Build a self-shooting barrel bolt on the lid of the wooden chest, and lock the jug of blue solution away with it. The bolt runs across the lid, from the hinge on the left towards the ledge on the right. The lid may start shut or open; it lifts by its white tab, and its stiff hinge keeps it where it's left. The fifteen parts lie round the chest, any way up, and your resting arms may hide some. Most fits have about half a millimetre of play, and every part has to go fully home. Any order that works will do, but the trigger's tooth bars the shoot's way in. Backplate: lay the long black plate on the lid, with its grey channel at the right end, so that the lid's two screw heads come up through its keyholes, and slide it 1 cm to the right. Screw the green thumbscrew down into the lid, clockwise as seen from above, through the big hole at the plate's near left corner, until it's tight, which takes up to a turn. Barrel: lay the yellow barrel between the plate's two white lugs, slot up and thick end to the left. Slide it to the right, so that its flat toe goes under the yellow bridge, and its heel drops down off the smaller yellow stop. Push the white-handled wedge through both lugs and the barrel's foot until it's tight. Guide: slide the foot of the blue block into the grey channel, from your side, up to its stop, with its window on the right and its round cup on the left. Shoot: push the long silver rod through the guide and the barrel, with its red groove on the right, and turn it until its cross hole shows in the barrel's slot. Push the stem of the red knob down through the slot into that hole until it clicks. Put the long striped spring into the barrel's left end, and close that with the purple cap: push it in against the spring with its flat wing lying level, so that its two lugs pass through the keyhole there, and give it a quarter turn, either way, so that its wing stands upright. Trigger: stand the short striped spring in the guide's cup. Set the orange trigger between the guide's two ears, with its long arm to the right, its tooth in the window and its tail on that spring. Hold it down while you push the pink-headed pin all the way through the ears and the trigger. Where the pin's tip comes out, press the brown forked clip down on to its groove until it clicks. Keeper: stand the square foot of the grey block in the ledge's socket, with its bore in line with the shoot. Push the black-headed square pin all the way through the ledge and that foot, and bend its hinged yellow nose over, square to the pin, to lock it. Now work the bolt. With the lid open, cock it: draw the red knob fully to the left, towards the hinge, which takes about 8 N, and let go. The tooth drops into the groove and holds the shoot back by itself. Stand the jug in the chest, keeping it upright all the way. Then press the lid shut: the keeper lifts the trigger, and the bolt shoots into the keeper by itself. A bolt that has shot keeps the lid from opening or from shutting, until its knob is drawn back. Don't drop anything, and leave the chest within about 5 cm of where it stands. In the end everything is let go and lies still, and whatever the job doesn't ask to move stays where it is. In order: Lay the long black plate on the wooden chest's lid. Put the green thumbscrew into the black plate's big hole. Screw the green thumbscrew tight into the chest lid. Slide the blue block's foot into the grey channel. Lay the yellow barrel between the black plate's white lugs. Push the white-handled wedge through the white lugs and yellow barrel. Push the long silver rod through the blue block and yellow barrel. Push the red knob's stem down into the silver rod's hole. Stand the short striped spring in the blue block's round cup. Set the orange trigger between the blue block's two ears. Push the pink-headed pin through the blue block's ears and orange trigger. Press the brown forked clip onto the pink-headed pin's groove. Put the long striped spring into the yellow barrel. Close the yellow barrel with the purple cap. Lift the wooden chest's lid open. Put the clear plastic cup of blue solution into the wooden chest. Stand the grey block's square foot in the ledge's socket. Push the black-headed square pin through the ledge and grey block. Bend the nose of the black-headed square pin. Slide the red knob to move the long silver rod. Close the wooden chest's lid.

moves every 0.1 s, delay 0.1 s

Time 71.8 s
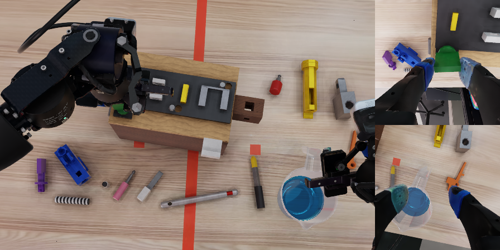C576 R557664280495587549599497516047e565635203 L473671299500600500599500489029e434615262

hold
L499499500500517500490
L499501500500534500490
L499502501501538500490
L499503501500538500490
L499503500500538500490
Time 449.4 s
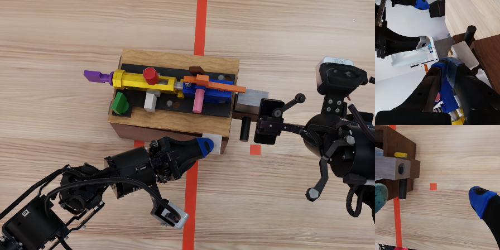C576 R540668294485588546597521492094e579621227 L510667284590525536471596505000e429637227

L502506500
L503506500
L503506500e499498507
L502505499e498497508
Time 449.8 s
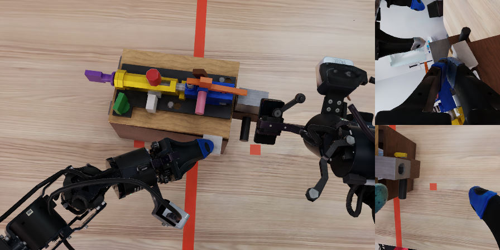C576 R540668294485588546597521492094e579621227 L511670283590525536471596505000e430637227

L501505500
L499506501
L500506501
L502506500
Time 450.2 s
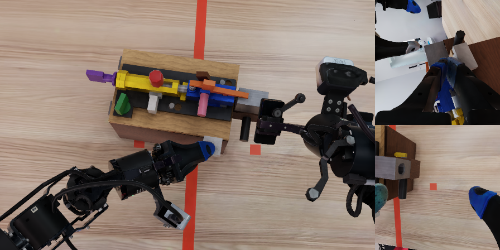C576 R540668294485588546597521492094e579621227 L511672283590525536471596505000e430637229

L502507500
L501506500e499498508
L501508499e498497509
L499510499
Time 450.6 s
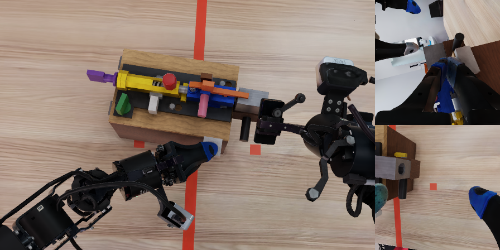C576 R540668294485588546597521492094e579621227 L512673283590522536474596506000e431637230

L497512500
L497514500498499503500
L497517499497499503500
L496519499497499504500
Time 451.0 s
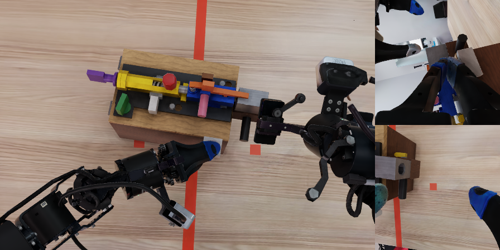C576 R540668294485588546597521492094e579621227 L513673284591518536477597509000e432637232

L495519498497499506500
L494519498496499507500e498498503
L500500500500500500500
L500500500
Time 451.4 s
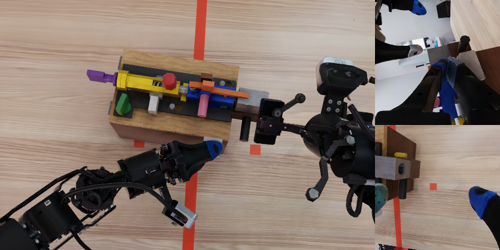C576 R540668294485588546597521492094e579621227 L514673284592517536478597509000e432637232

L499502500
L499502499
L494493498498499500500
L489484497498498500500
L483485498495494497500
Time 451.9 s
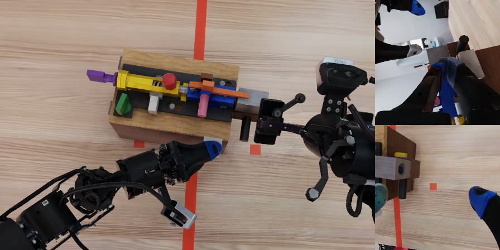C576 R540668294485588546597521492094e579621227 L512671283591519536477597507000e430636232

L480490500491490495500
L478498500488488495500
L477499500488488495500
L477500500488487495500
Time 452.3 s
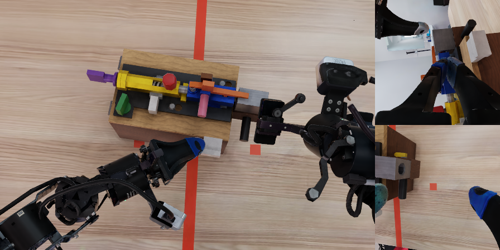C576 R540668294485588546597521492094e579621227 L504668285586519547484598490000e425633227

L477500500488487495500
L478500500487487495500
L478500501487487495500
L479499501487487494500
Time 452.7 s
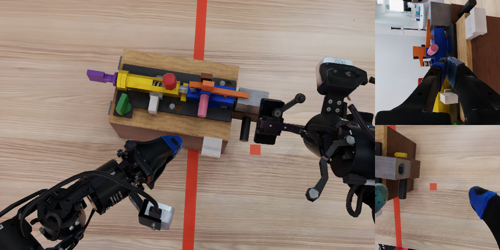C576 R540668294485588546597521492094e579621227 L496668286577523559495595470000e421631223

L478499500487487494500
L478499500488488495514
L478499500488488495506
L479499501488487495505
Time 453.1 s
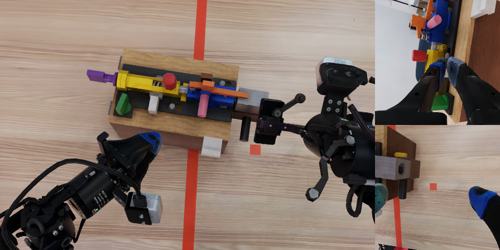C576 R540668294485588546597521492094e579621227 L487667287568529568509588454007e418627219

L479499500488487495500
L479499500488487494507
L479499500487487495506
L479500500487487495509
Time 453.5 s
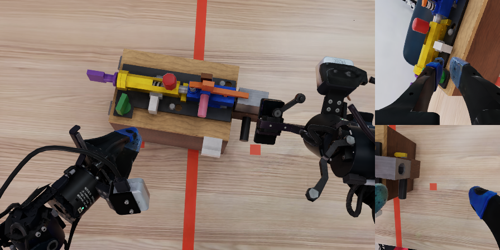C576 R540668294485588546597521492094e579621227 L479667288556538574525577442012e415624216

L479499500488488495506e496493490
L479500499488488495509e496493491
L479499499488486495506
L479499499488487496509
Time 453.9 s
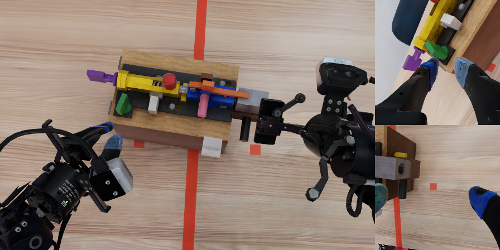C576 R540668294485588546597521492094e579621227 L470668289545547576542564435023e413621214

L479498500489488495506
L479498500488487495509
L480498500488487496506
L481497501489488495509
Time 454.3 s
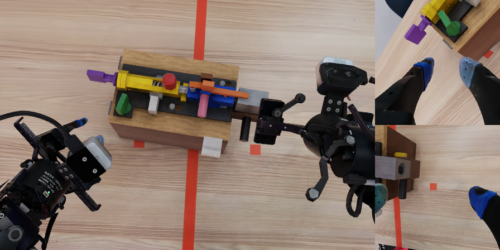C576 R540668294485588546597521492094e579621227 L462667290534558574558549435033e411618213

L481497500488488495506
L480497501488487496509
L480495503490487496506
L479496502490487495507
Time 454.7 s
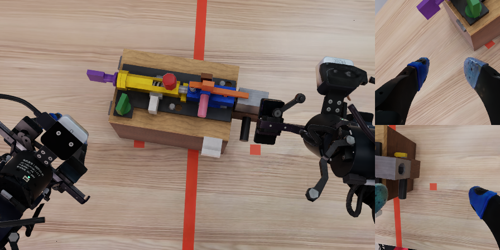C576 R540668294485588546597521492094e579621227 L454667290525569568573533440044e410615214

L479497502489487496505
L478498500488486496500
L478497501489486496500
L485495503495492498500
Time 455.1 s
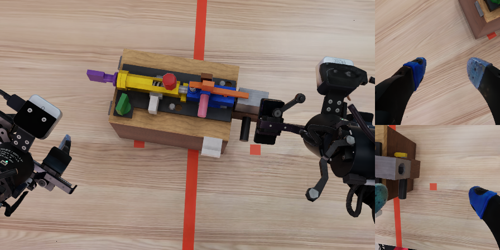C576 R540668294485588546597521492094e579621227 L446667289518579558585517450048e409613215

L488496503496493498500
L487497500494492498500
L486496501495491498500
L491496502498495499500
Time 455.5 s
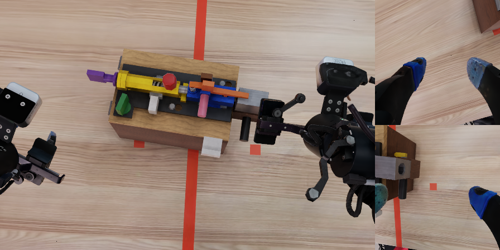C576 R540668294485588546597521492094e579621227 L441667289515583553590511458048e408612215

L492497501497496499500
L492497500496495498500
L491495502497494498500
L492496502497494498500
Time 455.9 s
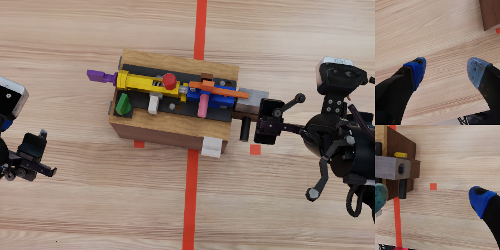C576 R540668294485588546597521492094e579621227 L439666288514586549593506463048e408611216

L491496502497494499500
L494496502498496499500
L497496502
L498497502
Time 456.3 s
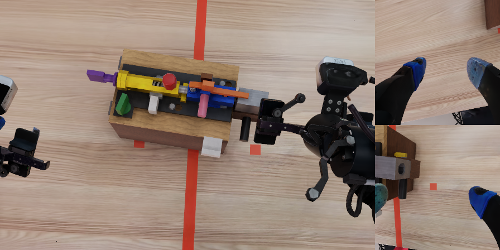C576 R540668294485588546597521492094e579621227 L437666289513587547595503468048e408611216

L499498502
L499499501
L500498501
hold
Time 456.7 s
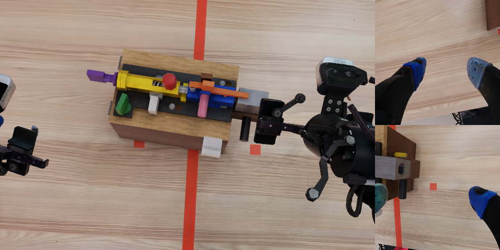C576 R540668294485588546597521492094e580620226 L436665289512587547595503469048e408611217

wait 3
R512494496
R522489492
R529489491
R520494494e505496487
R515495495e502500489
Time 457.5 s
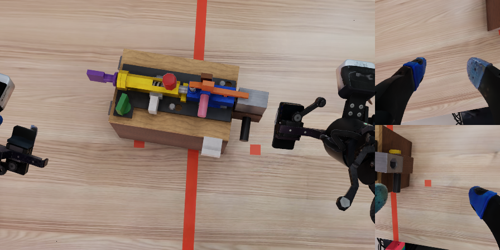C576 R547664291485587546597521492094e583617222 L436665289512587547595503469048e408611217

R511495494
R511496493
R513496495
R511496497e500501493
